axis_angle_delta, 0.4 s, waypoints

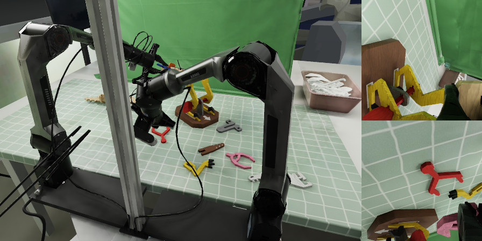R 196 64 112, 57 21 -79, 4 96 28, 11. L 464 129 205, 67 -53 -52, 48 -22 85, 24. Camera -390 -207 531, 81 25 -54, 29 -96 0

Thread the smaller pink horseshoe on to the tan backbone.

right position: 2.0 -2.5 5.7; rotation: 0.62 -0.08 -0.78 21.8; gripper: 0.0
left position: -0.1 0.0 -0.2; rotation: -0.74 0.63 -0.22 1.1; gripper: 0.0
